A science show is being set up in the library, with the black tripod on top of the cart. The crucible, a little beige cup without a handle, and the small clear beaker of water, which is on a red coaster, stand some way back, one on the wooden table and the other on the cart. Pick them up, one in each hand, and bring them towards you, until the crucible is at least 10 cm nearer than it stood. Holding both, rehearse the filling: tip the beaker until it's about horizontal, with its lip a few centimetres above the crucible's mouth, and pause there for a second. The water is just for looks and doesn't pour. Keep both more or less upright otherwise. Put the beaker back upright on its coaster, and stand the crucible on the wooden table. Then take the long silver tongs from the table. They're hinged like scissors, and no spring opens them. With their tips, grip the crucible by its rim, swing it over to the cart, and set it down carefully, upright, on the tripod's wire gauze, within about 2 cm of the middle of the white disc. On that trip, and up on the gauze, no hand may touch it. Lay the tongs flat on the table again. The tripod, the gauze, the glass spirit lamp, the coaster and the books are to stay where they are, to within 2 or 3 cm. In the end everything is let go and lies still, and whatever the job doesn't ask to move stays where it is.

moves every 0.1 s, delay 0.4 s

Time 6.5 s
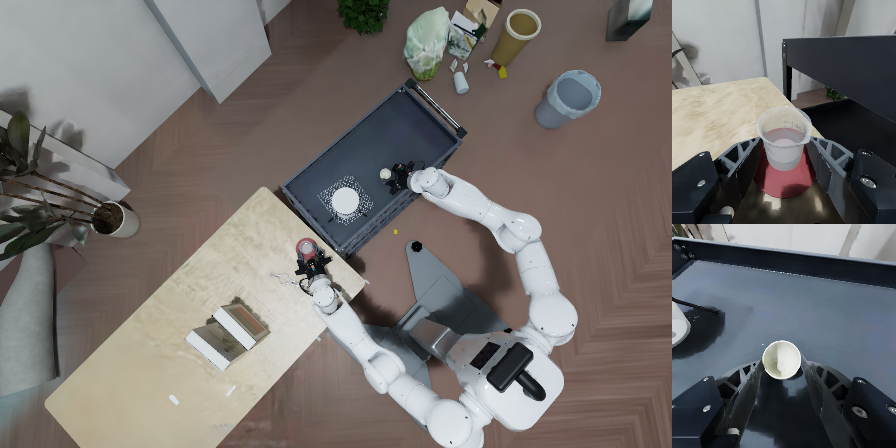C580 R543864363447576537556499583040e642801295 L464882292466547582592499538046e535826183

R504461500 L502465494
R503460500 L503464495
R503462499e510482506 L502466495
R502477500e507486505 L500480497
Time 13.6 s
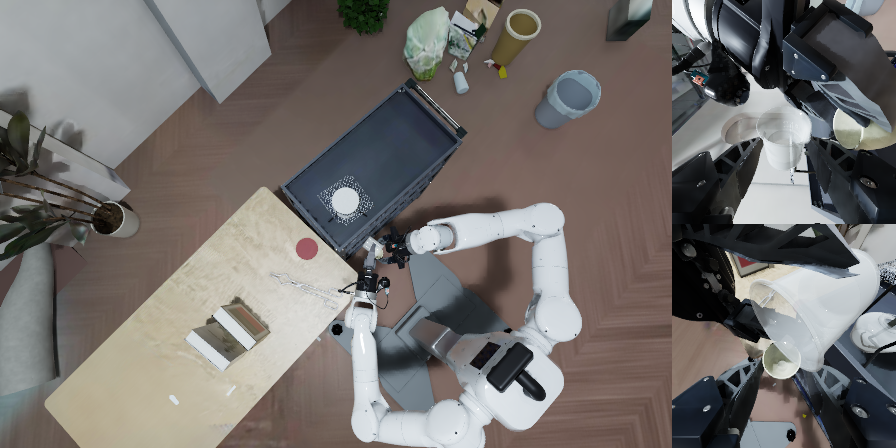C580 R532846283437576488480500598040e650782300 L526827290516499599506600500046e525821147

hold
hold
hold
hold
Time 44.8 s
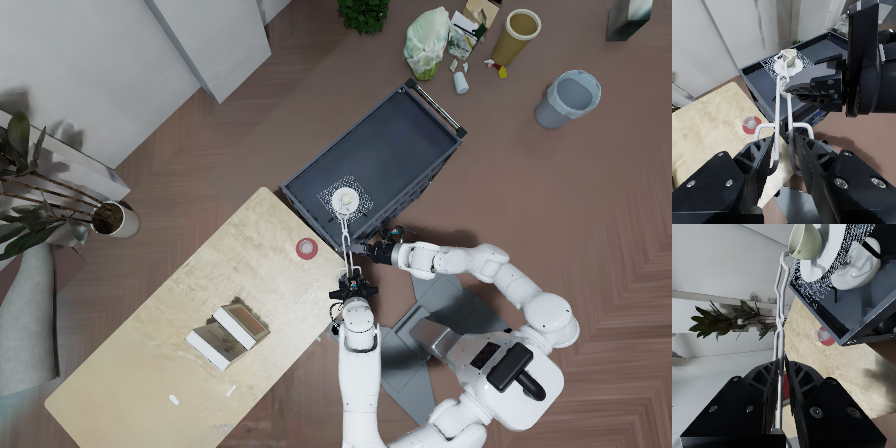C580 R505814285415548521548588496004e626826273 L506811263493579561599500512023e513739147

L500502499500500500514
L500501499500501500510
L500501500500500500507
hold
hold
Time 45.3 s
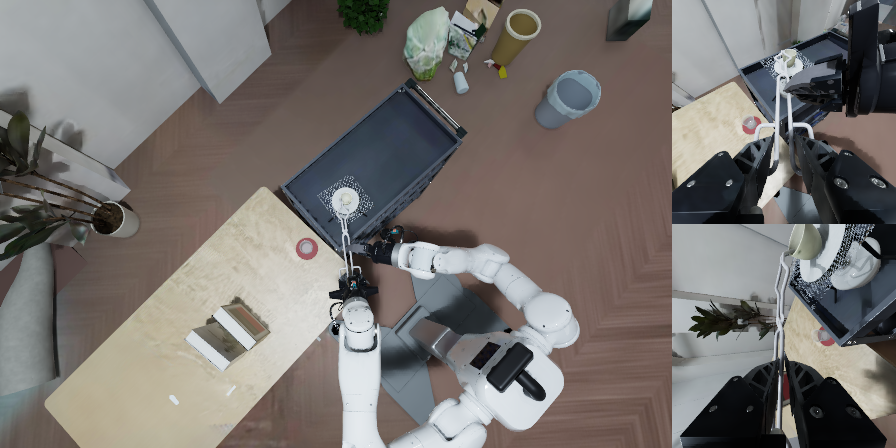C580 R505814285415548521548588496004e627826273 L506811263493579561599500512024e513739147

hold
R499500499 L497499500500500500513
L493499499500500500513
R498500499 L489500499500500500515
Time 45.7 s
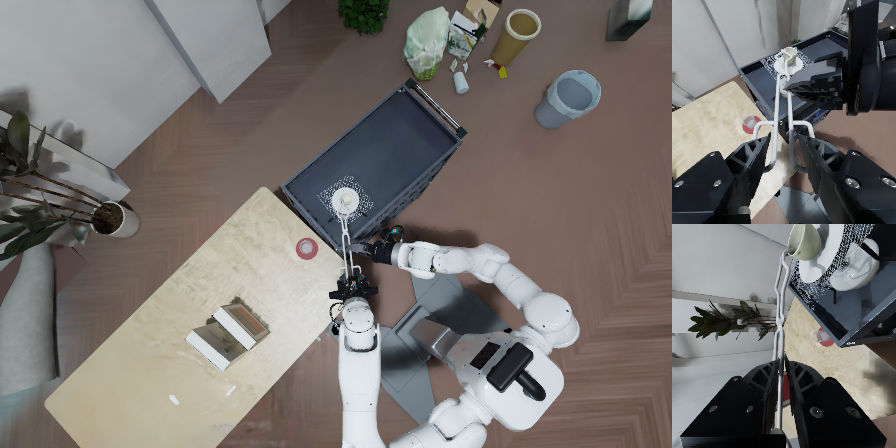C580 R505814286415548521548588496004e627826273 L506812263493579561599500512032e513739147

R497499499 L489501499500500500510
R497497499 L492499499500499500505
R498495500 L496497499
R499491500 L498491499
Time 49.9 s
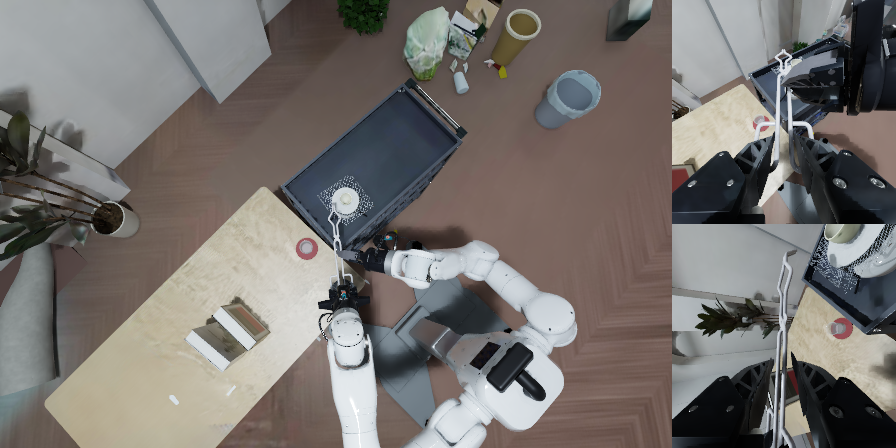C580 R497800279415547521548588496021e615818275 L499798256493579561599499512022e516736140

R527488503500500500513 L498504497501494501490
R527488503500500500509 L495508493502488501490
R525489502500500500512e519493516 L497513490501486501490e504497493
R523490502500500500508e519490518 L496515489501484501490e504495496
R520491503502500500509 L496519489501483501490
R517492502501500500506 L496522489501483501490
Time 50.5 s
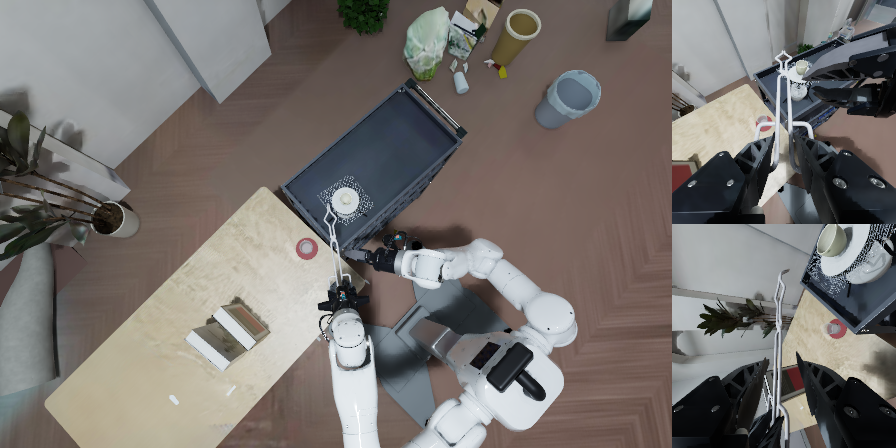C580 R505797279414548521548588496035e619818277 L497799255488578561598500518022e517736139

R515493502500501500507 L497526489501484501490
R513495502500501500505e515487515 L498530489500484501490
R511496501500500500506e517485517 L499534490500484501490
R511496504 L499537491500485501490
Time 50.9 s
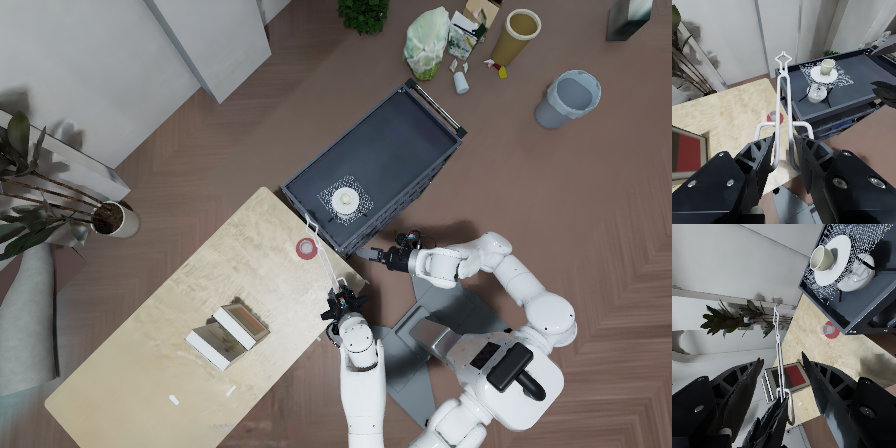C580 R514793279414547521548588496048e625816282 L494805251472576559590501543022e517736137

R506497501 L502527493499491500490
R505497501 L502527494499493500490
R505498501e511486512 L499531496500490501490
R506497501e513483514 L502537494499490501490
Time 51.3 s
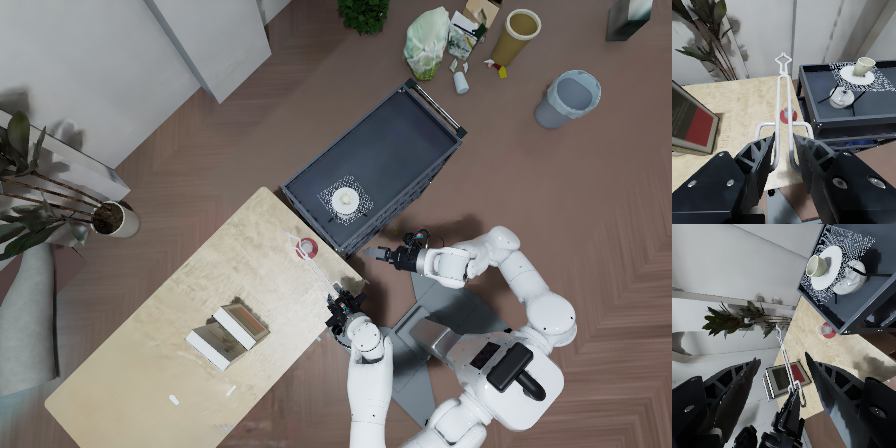C580 R519791279414547521548588496056e630813286 L491817247456573552576501564022e515737142

R504499503 L503537496499492501490
L502537497500493500490
L501537497500492500490
Re506488508 L500537497500492501490
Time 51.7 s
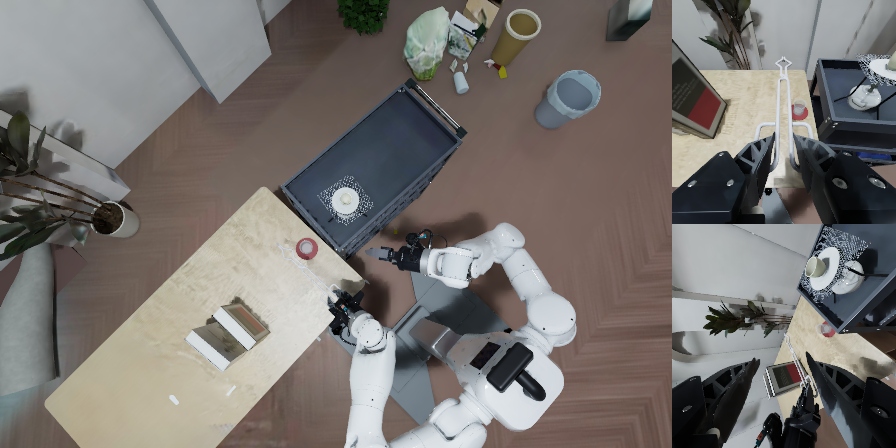C580 R521790279414547520547588495057e633810289 L490829245448572545566501575022e512739150

Re508486509 L501538498500493501490
R501500503 L501537497499493500490
L501537497499493500490
L501537498500492501490
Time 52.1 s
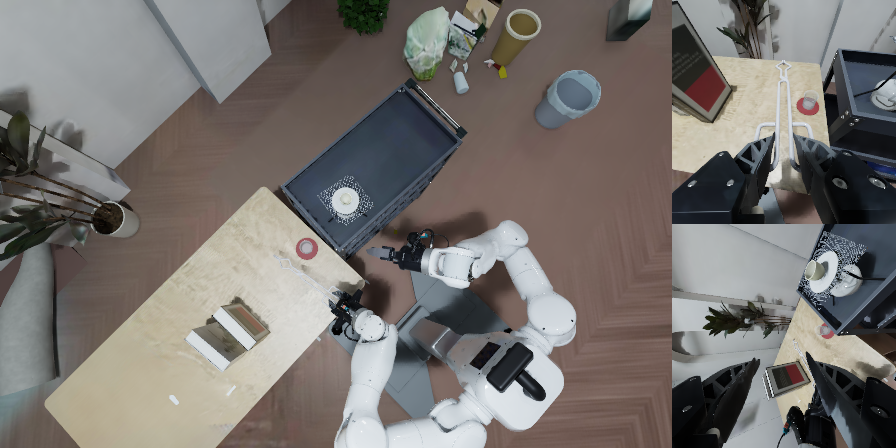C580 R521790279414547521548588496057e634808290 L490843243442571539555500583022e509745161

Re506488507 L501537498500492501490
Re507487508 L502537499500493500490
R501500503 L501537498500494500490
L501531498500495500490
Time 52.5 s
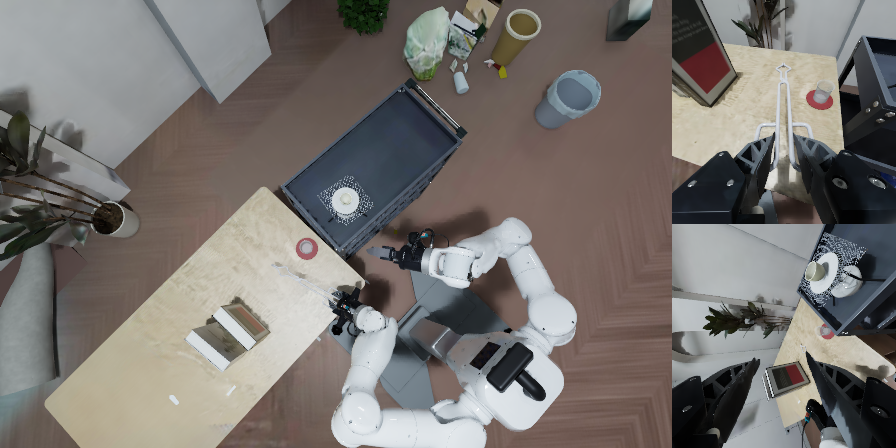C580 R522790279415547521548588496057e636805292 L490858242437571532545500589022e507755171

L502527499e506515520
L502524501e507510520
Re505491505 L502521499
Re505490505 L502513499
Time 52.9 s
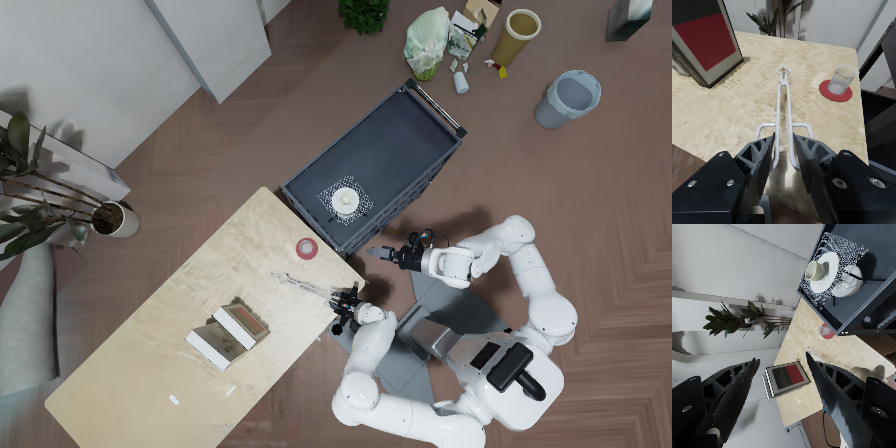C580 R522790279414547521548588496057e637803294 L489872241433570526535499594022e508766180

L502511499
L501511500
L501511500e506503513
L501508500e506499513
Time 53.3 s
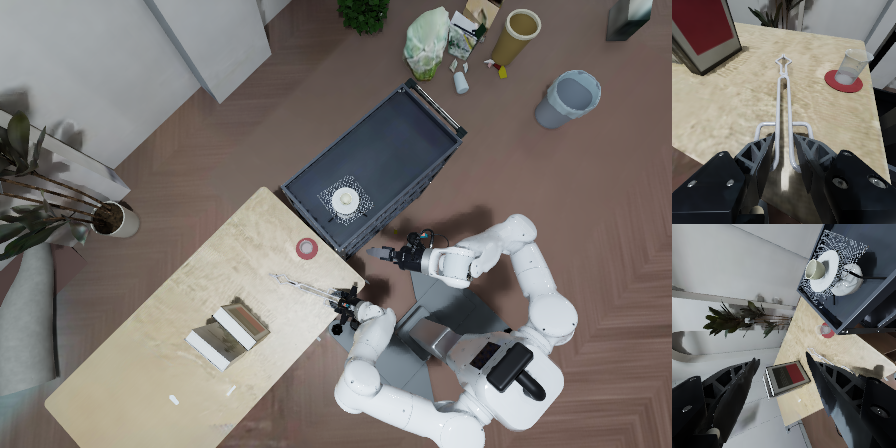C580 R521790279414547521548588496057e638801294 L489881241433570525534499594022e509770186

L501505501
L501506501
Re503493503 L501508500
Re503493503 L501509499
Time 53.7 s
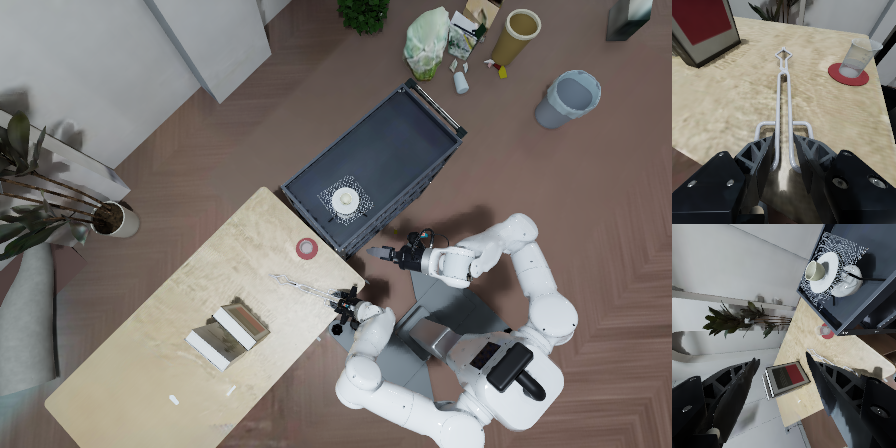C580 R522790279414547521548588496057e638800295 L490885241433570525533499594022e510773188

L501506499
L502503500
L502502499
L502502499
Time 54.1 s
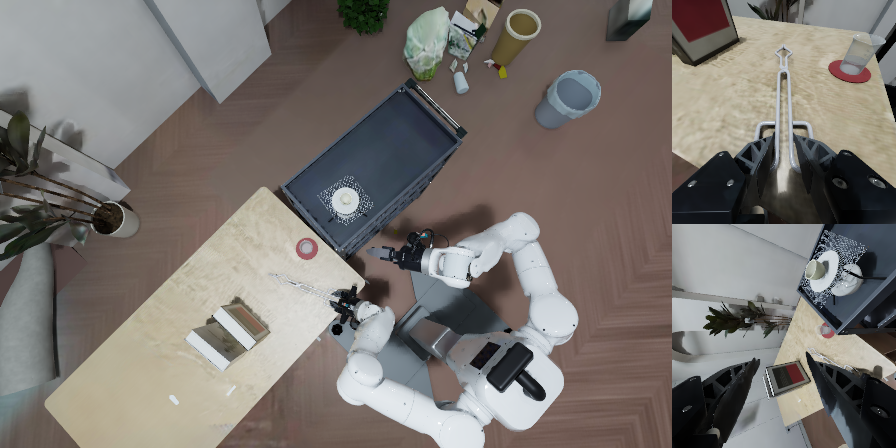C580 R521790279414547521548588496057e639799296 L489887241433570525534499594022e511773190

L502502499
L502502499
L502502499
L502502499
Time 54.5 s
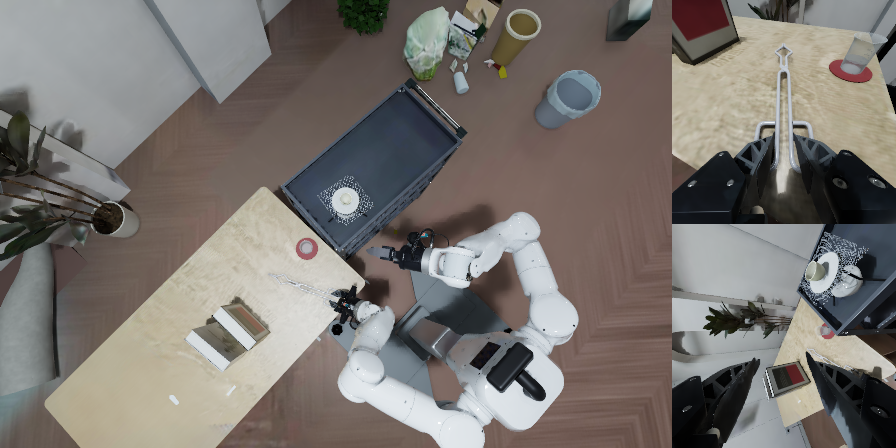C580 R522790279414547521548588496057e639799296 L489887241432569525534499594022e512773192

L502502499
L502502499
L502502499
L502502499
L502502499
L502502499
L502502499499500500514
L502502499499500500513
L502502499499500500510
L502502499
L502502498
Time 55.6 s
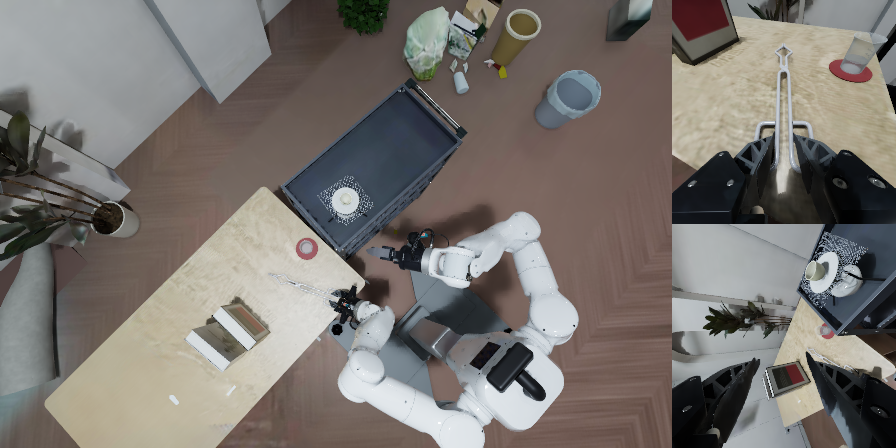C580 R522790279414547521548588496057e639798296 L489887241432569525534499594023e512773192

L502502498
L503489496
L505475494
L505459495501500500514
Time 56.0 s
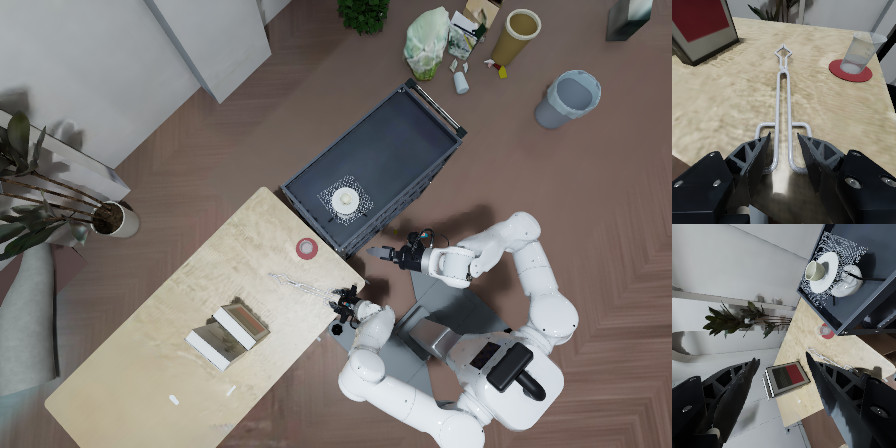C580 R522790279414547521548588496057e639798296 L489887241432569525534500594033e512772192

L505452494501500500514
L505453494501500500520
L505457494501500500513
L502475496500499500506
L500492499
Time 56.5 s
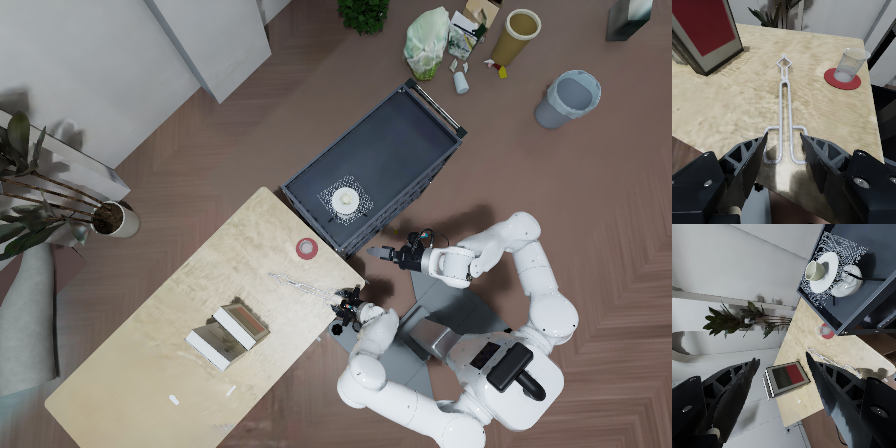C580 R522790279414547521548588496057e639798296 L492876239433570524534500594043e512764190

Le498503496
Le498503496
hold
hold
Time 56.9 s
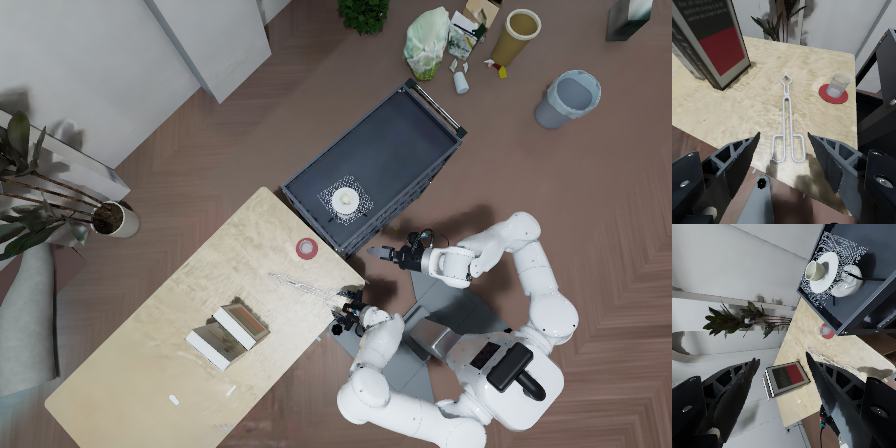C580 R522790279414547521548588496057e639798296 L493863237433570524534500594059e512752185

hold
hold
hold
hold
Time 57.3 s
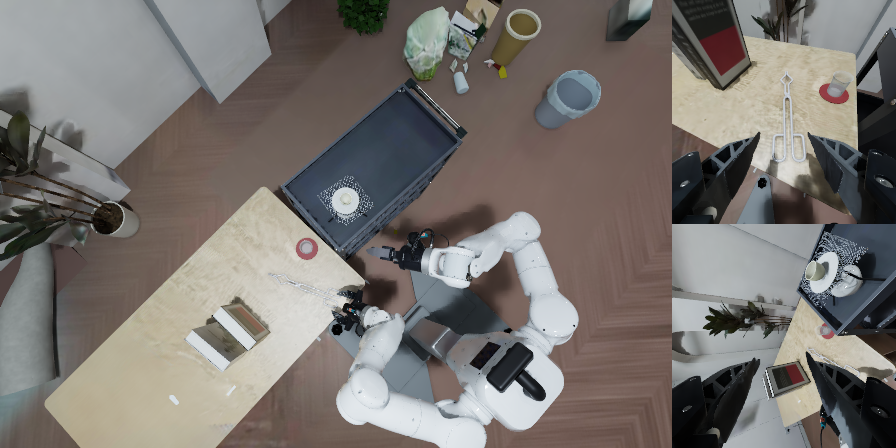C580 R522790279414547521548588496057e639798296 L493863237433570524534500594059e512753184

hold
hold
hold
hold
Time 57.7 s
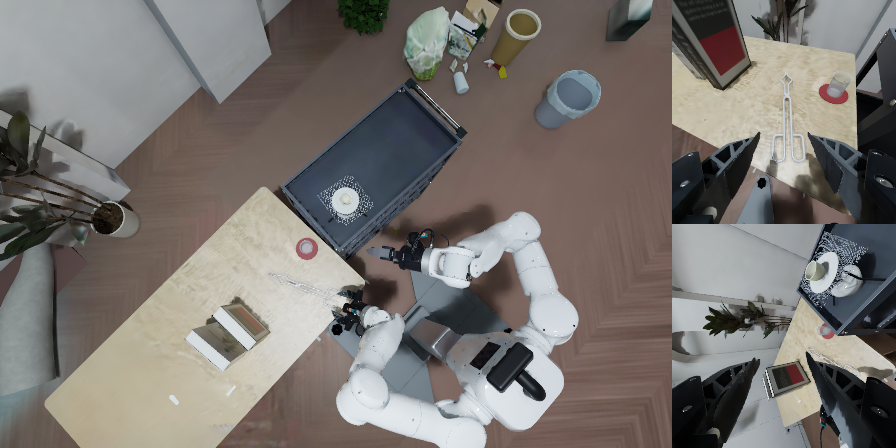C580 R522790279414547521548588496057e639798296 L493863237433570524534500594059e511753184

hold
hold
hold
hold
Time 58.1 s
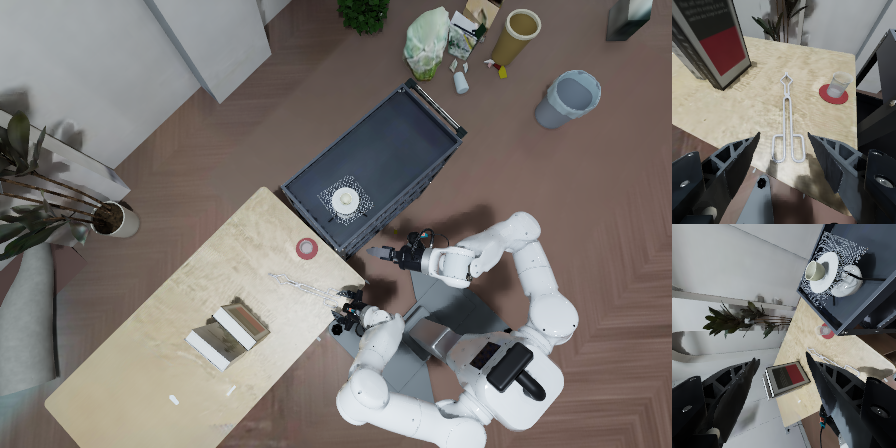C580 R522790279414547521548588496057e639798296 L493863237433570524534500594059e511753184

done
